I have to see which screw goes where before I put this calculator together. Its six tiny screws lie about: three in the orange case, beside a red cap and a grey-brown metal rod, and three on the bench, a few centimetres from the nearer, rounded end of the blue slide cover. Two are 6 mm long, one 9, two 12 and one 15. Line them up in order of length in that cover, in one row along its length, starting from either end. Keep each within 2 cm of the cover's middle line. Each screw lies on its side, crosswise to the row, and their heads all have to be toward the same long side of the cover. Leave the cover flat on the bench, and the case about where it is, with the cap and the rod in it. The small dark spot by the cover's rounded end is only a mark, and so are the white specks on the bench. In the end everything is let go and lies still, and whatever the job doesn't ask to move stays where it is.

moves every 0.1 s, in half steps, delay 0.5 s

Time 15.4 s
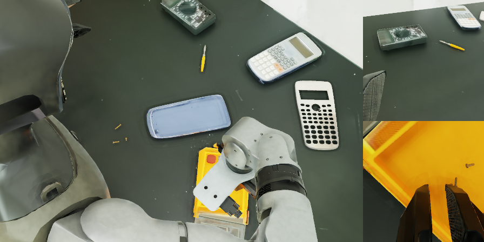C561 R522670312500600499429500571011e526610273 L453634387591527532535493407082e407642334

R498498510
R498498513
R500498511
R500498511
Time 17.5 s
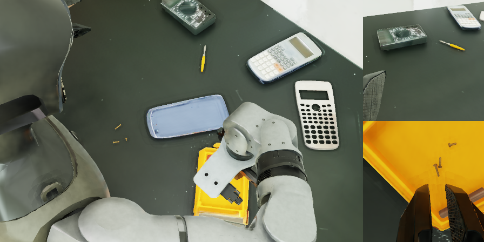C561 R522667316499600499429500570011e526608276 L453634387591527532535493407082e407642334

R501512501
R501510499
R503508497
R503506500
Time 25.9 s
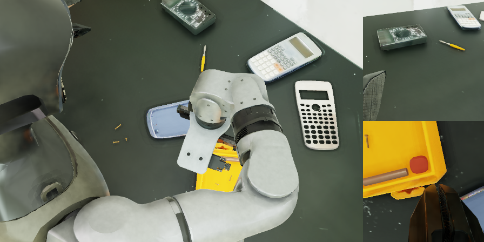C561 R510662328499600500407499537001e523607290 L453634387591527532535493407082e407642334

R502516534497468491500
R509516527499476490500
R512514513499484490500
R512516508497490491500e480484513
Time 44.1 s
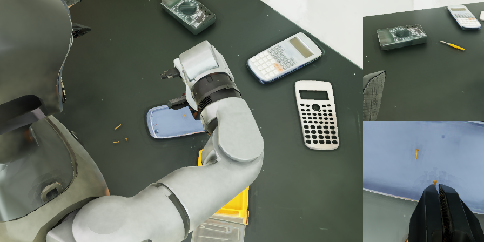C561 R506666348492598516593501536001e514610303 L453634387591527532535493407082e407642334

R500514506500506497500
R501514504500506497500
R500510503
R500506500
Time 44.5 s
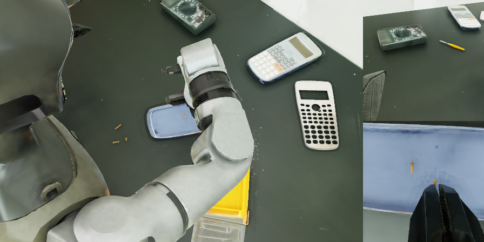C561 R506667350494599516596502526001e511612305 L453634387591527532535493407082e407642334

hold
hold
R499504499
R499504499
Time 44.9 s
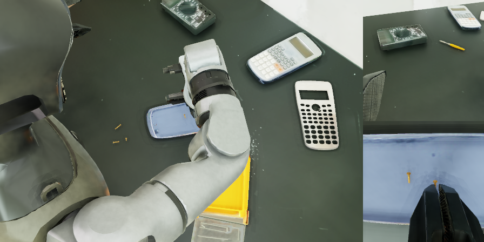C561 R506669351495598517598502522001e511612306 L453634387591527532535493407082e407642334

hold
hold
hold
hold
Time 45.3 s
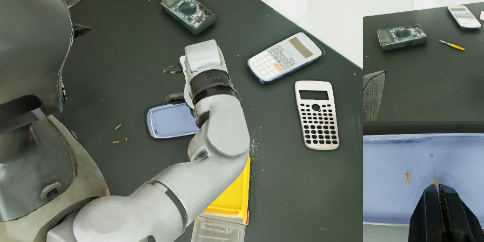C561 R506669351495598517598501521001e511612306 L453634387591527532535493407082e407642334

R501502499
R501502499499500499514
R503502500499500499512
R503494500499500499507
R503486500
R506470486499492499500
R507456475497484500500
R507458455496472501500e542452469
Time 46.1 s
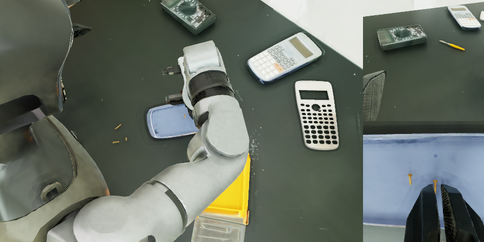C561 R506670351495599516598501522008e510612306 L453634387591527532535493407082e407642334

R503472442491462503500e542450460
R502488429489460502500
R498496431489458502500
R508498432492458497500
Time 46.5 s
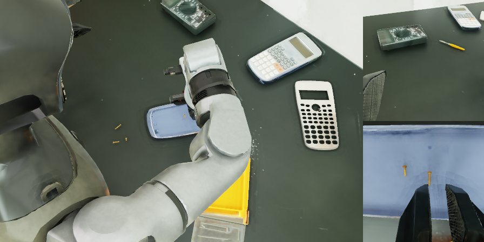C561 R508667349497599515597499524012e512610305 L453634387591527532535493407082e407642334

R512498437493456496500
R514502435493458496500
R513506438493458496500
R507506461496472498500
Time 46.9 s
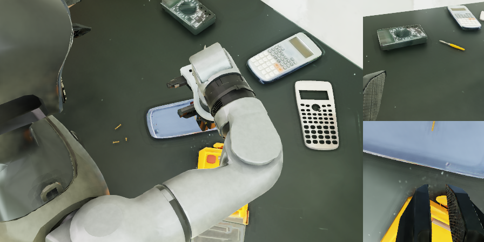C561 R510662339495599510590500543012e519603298 L453634387591527532535493407082e407642334

R505506468497476497500
R508508468497478497500
R512506466499478496500
R508506476500482497500
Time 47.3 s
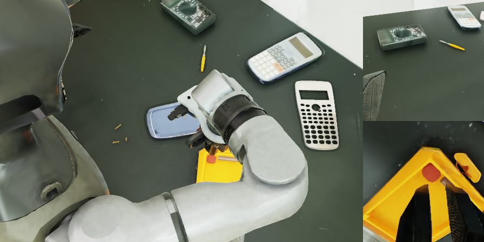C561 R513662326496600503577501564012e524598290 L453634387591527532535493407082e407642334

R506508483499488499500
R505510487499490499500
R506510489499492499500
R506510489
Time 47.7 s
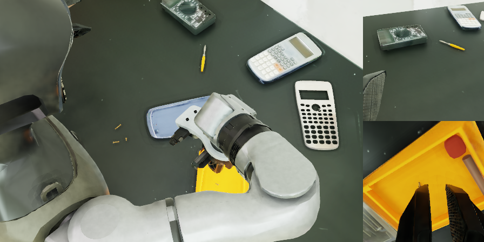C561 R514664319497600500566502575012e525596285 L453634387591527532535493407082e407642334

R505510490500496500500
R505510490500496500500
R505510490499496499500
R503508492
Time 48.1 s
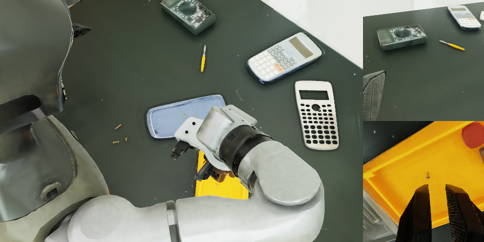C561 R515665316499600499559501580012e526595282 L453634387591527532535493407082e407642334

R503506494
R503502497
hold
hold
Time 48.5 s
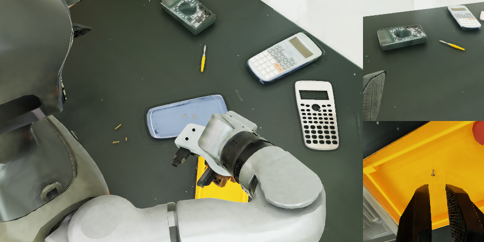C561 R516667314499600499556501583012e526595281 L453634387591527532535493407082e407642334

R498504504
R496504507
R493504510
R491502511503504500500
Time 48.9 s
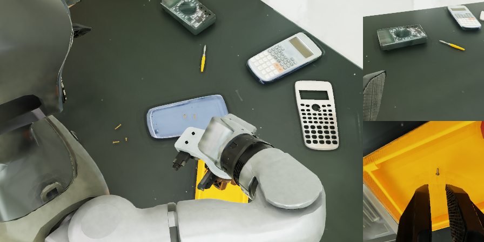C561 R516668313499600498556502583012e526596281 L453634387591527532535493407082e407642334

R493506507
R496510504
R497508503
R498504504
R498500504
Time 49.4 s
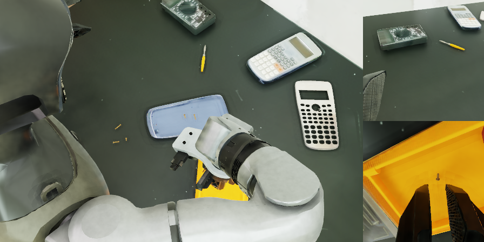C561 R515668314500600498555502584012e526597282 L453634387591527532535493407082e407642334

hold
hold
hold
hold
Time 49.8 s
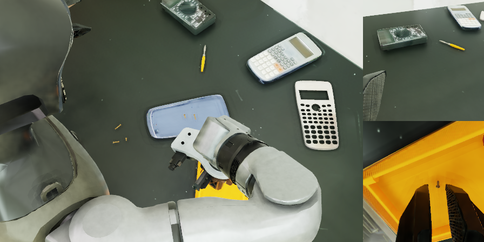C561 R514670314500600499556501583012e526598283 L453634387591527532535493407082e407642334

hold
R497506500
R500514500
R500510500
R501504501
R501504501500500500488
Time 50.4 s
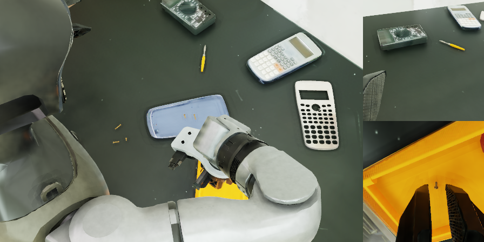C561 R514670315500600499556501583012e526598283 L453634387591527532535493407082e407642334

R501506499500500500488
R500506497
R501504499
R501496499
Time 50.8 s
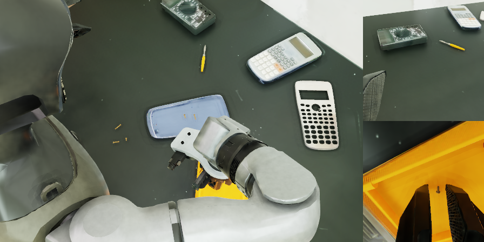C561 R514671315499600499557502582012e526599283 L453634387591527532535493407082e407642334

R501488499
R501476499
R501468499
R499476499
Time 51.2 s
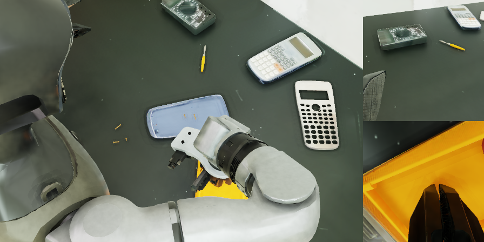C561 R514671315498600499557502582001e526598283 L453634387591527532535493407082e407642334

R499488499
R500496497
R501496499
R501496499
hold
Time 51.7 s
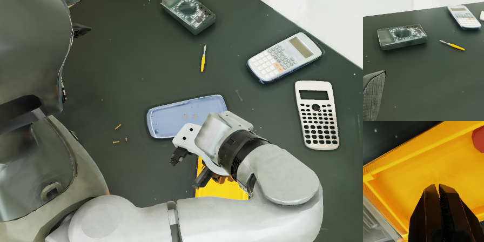C561 R515667315499600499557501582001e526596282 L453634387591527532535493407082e407642334

hold
hold
hold
R497494506500488500500
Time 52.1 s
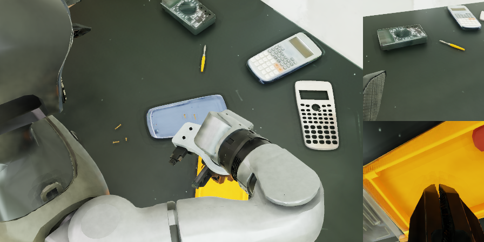C561 R514667315499600499557501582001e526596282 L453634387591527532535493407082e407642334

R492490512500474500500
R491490519500460497500
R489494521499454499500
R489498521499452499500
R489500521499452499500
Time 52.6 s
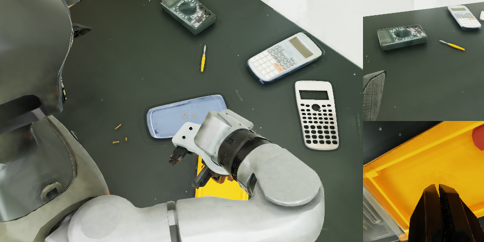C561 R514666315499600499557501582001e526596282 L453634387591527532535493407082e407642334

R491500522500452497500
R491498522501452499500
R492500521500452500500
R492500524499450499500
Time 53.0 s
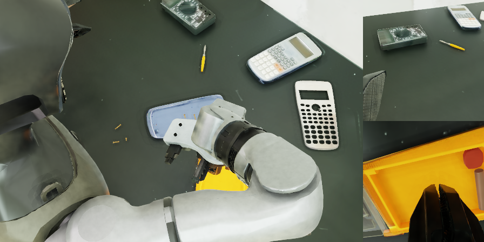C561 R512664318499600499537502593001e525593285 L453634387591527532535493407082e407642334

R492500524500450497500
R494500522500452497500e497510514
R494500522500452497500e498514513
R491500528501452499500
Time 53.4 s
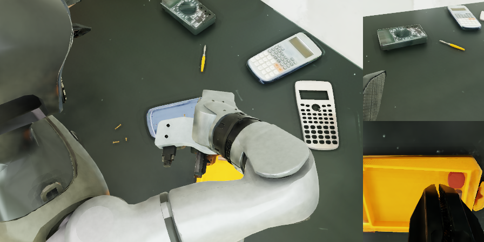C561 R509663322498600499509501600001e524591288 L453634387591527532535493407082e407642334

R489498529501450499500
R491500525501452499500
R491500525501452499500
R491500525501452499500
